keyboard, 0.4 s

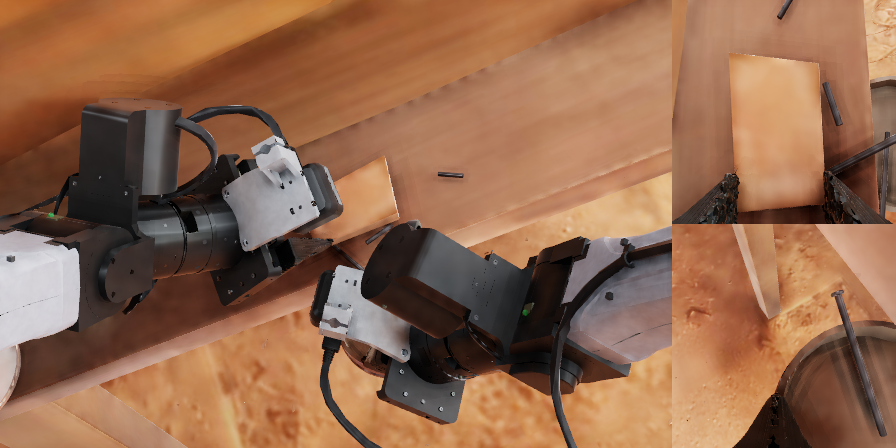R -143 791 310, -64 74 18, 26 -1 96, 0. L -185 719 410, 57 71 41, 30 29 -91, 44. Camera 710, -19 86 48, 98 22 0

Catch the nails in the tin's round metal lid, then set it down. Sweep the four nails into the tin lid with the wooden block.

R> w2 x1 L> f1 x6
